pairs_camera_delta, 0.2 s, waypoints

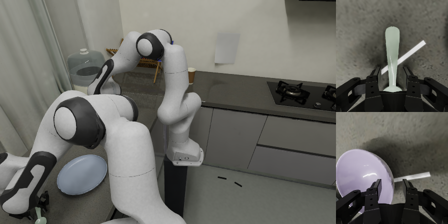R -428 89 1190, -18 93 31, 49 -19 85, 38. L -545 421 783, 0 81 58, 80 -35 49, 38. Camera 816, 0 -81 -58

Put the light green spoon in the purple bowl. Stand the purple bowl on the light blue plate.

R: position x=+1 y=-1 z=-1 rotation rx=+0.0 ry=+0.0 rz=+0.1 grip=-1 | L: position x=+0 y=+0 z=+0 rotation rx=-0.1 ry=-0.1 rz=+0.1 grip=-1
